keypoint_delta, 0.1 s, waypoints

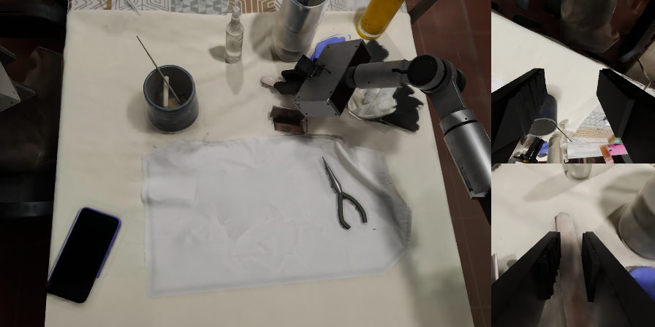R 131 745 401, -58 75 32, 49 1 87, 21. L -311 562 298, 1 97 25, -49 -21 85, 51. Camera 770, 6 96 29, 100 -6 0

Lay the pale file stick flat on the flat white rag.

R478495497505500511503500501 L499500501504500496499498503
